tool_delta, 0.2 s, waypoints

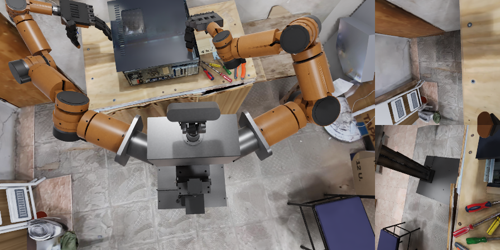R 33 1018 722, -16 87 -47, -40 -49 -77, 150, tips -94 -46 167, -178 -203 125, -161 -231 111, -38 -91 42, -19 -109 35. L -536 1029 749, -29 89 -36, 52 46 72, 146, tips -94 47 167, -173 200 128, -150 225 125, -36 90 44, -18 109 35. Camera 1280, -1 96 27, 100 1 0

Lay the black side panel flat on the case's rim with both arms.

R498498497494502500500t500500500i501501501m501501501r500500500l500500499 L501499497504497502505t500499500i500500499m499501499r500500500l500500499
